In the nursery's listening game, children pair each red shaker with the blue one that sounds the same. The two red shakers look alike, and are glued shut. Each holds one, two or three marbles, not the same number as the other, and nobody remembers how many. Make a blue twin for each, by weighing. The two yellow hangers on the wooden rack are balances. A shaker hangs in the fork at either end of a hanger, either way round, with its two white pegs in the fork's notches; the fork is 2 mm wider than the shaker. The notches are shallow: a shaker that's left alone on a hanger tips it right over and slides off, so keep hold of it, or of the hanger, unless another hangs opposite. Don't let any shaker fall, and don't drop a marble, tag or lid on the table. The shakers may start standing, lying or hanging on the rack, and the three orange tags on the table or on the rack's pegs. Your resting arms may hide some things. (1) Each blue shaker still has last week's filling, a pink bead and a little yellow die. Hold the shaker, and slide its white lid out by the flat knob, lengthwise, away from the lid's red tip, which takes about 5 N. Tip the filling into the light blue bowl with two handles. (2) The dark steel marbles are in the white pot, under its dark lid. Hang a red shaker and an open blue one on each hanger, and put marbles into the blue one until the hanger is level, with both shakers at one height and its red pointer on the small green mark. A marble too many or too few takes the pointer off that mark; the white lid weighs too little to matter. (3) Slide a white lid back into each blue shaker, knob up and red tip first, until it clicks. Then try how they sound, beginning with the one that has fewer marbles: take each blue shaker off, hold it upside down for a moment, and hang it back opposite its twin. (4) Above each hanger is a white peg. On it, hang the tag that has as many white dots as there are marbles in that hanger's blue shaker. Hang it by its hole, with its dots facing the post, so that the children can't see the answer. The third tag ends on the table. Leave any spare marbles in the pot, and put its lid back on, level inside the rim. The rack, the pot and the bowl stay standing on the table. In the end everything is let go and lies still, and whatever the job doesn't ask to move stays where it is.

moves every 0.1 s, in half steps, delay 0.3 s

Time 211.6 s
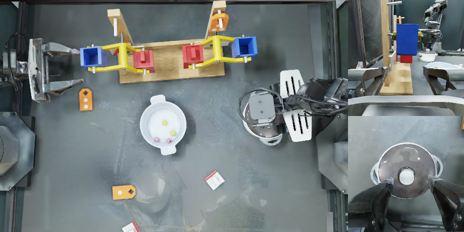C583 R561689276476597499487498599053 L448683303599494508492503600058

R505516491
R505510491
R506508490
R506508492
R506508492
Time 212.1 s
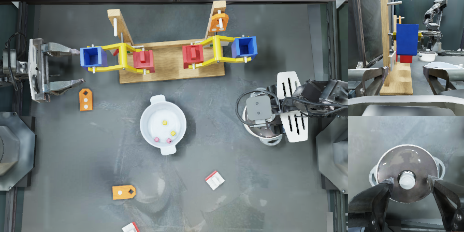C583 R561691276476597499487498599053 L448683303599494508492503600058

R506508492
R506508492
R506508492
R506508492
R506508492
R505506494
R507504495
R507504495
R503502497
R503502497
R504502495
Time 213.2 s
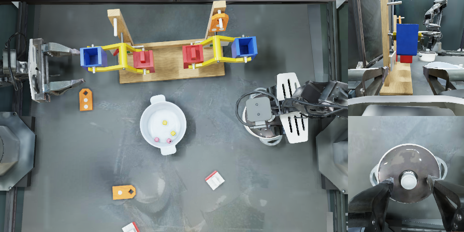C583 R561692275477597498486499599053 L448683303599494508492503600058

R503502497
R503502497
R503502497
R503502497
R503502497
R503502497
R503502497
R503502497500498500460
R501500498500498500460
R500500500500498500461
R500498500500498500475
R500500500500500500475
R500498500500500500475
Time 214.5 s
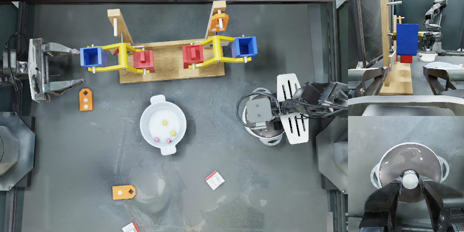C583 R562693274477597498486499599025 L448683303599494508492503600058

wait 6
R499492502
R499484502
R499472502
R495462503
R495456503
R495456503
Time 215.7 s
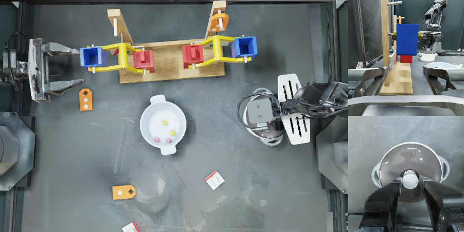C583 R562691274478598497485499599025 L448683303599494508492503600058

R499464504494502500490
R503474505487504497490
R509480529484510497490
R513484550487514497490
R515492565494516500490
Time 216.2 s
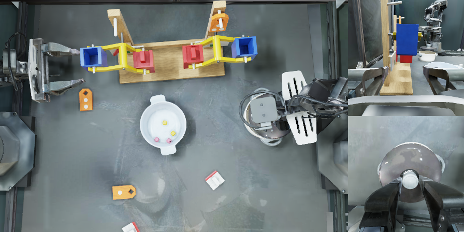C583 R563684273479598495484502599025 L448683303599494508492503600058

R516498574502514501490
R518502575507512501490
R521506578510510501490
R523510578513508500490
R526512577513508500490
